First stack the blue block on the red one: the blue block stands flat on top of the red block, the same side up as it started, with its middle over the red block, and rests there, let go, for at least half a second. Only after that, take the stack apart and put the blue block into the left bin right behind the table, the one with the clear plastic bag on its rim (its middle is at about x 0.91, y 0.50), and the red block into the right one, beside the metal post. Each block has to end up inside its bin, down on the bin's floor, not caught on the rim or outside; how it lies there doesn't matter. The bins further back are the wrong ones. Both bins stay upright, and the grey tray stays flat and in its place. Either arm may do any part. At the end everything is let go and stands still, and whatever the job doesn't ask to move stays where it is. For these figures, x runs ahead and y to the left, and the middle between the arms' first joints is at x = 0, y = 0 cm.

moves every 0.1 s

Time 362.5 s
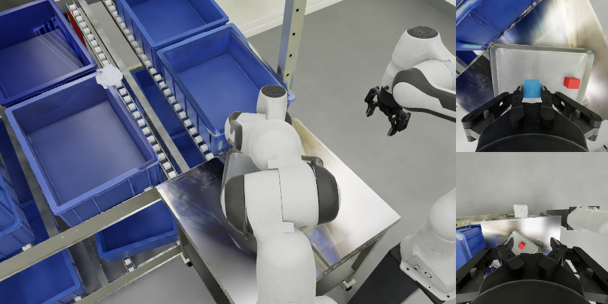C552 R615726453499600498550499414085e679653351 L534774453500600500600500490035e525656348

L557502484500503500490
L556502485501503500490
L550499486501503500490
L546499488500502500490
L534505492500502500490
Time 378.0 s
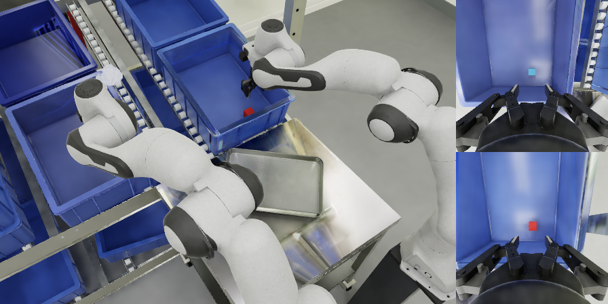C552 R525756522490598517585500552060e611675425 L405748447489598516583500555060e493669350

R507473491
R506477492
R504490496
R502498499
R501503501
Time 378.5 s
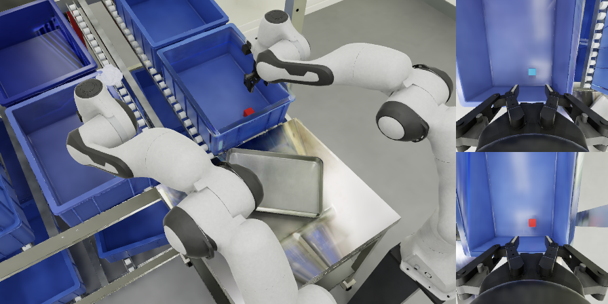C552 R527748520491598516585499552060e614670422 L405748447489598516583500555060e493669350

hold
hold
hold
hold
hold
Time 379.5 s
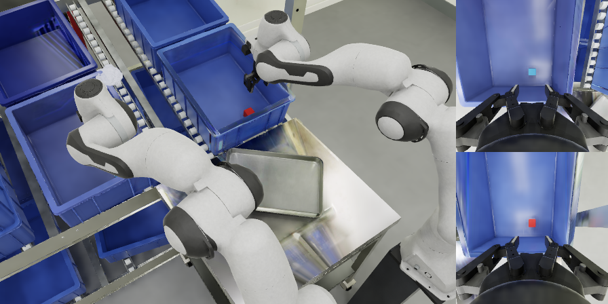C552 R527748520491598517585499552060e613670422 L405748447489598516583500555060e493669350

hold
hold
hold
hold
hold
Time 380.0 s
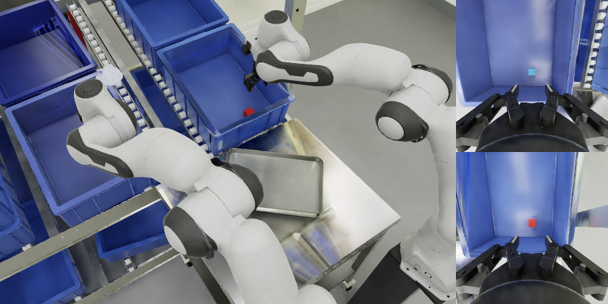C552 R527748520491598517585499552060e613670422 L405748447489598516583500555060e493669350

done
